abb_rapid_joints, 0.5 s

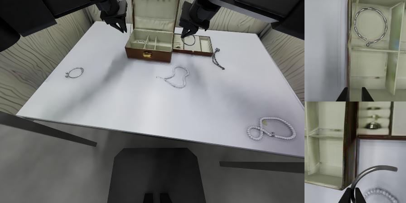R joints -87 28 82 -92 -113 -69 47, 670 -106 134, 41 20 -89, -11 -96 -27, 4. L joints 88 -27 -87 68 98 34 -66, 740 153 121, 31 -20 -93, -12 -98 17, 13. Torso joints 160. Base. Camera 218 25 361, 50 0 -86, 0 -100 0
T_ROB_R: MoveAbsJ [-87.4,27.9,81.5,-92.0,-112.8,-69.3,46.5], vmax, fine, tool0;
T_ROB_R: g_MoveTo 4.0;
T_ROB_L: MoveAbsJ [88.2,-27.2,-86.7,68.3,98.2,34.0,-65.9], vmax, fine, tool0;
T_ROB_L: g_MoveTo 13.2;
Set_torso [160.0];
Set_base [0.0,0.0,0.0];

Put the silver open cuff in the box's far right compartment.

T_ROB_R: MoveAbsJ [-87.6,21.6,81.9,-83.9,-112.0,-67.4,46.5], vmax, fine, tool0;
T_ROB_R: g_MoveTo 0.0;
T_ROB_L: MoveAbsJ [89.7,-36.5,-88.9,79.6,98.4,39.4,-69.1], vmax, fine, tool0;
T_ROB_L: g_MoveTo 12.7;
Set_base [-0.1,0.1,0.0];
